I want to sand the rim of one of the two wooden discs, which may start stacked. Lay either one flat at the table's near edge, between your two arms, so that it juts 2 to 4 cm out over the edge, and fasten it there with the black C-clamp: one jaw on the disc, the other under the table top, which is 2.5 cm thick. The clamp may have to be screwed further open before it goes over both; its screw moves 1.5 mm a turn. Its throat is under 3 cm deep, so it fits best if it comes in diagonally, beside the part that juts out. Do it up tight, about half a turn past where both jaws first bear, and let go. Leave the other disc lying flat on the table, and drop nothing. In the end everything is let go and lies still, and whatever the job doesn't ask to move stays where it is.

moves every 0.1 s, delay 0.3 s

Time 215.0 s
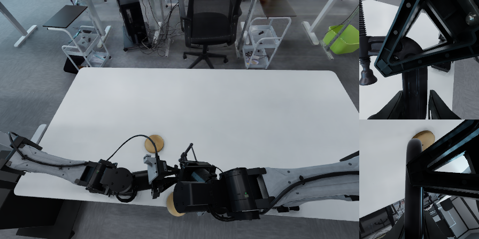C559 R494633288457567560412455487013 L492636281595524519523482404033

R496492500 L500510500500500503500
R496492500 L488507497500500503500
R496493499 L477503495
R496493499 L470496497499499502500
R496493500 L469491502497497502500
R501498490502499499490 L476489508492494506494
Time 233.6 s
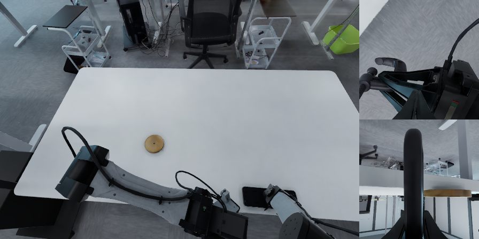C559 R510675244467557575409502458013 L517660242522594476562467429000

L465504526498504503500
L458500521498504502500
L454499504498504501500
L453501491498503501500
L456503477498502502500
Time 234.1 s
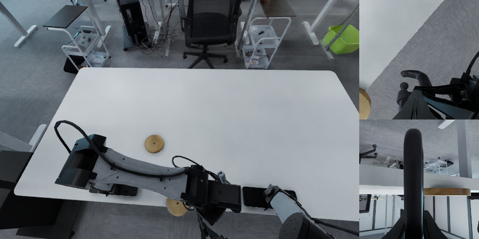C559 R509674244466557575409502458013 L514661255522595476563468429000

L459504469498501502500
L471509462498501505500
L490508464499498504500
L498506477499497504500
L507506483500496503500
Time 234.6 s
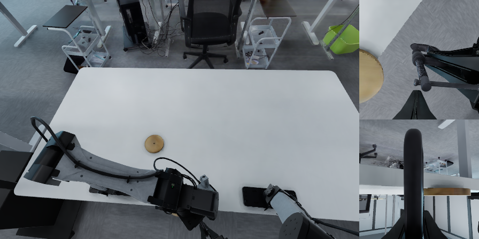C559 R509674244466557575409502458013 L500659249523594474558466426000

L512503485500497502500
L513503484
L507503489
L507503494
L508503497
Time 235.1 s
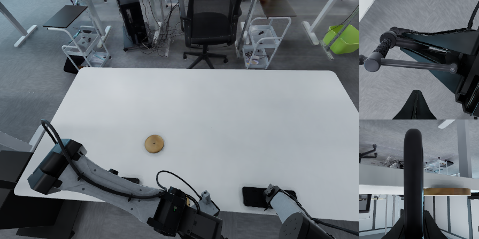C559 R509674244466557575409502458013 L502660239521594473560466427000

L508504498
L506505499
L506504500
L506504500
L506504501
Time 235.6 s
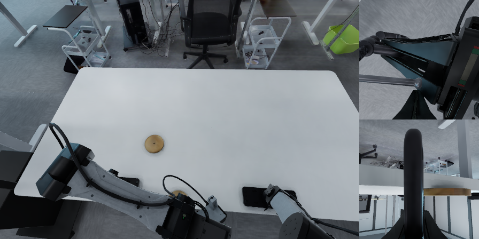C559 R510674244466557575409502458013 L506659236521594473560465428000

R498499500 L505504500
R498498500 L503504499
R497497500 L501504499
R497497500 L501504499
R497497500 L500504499
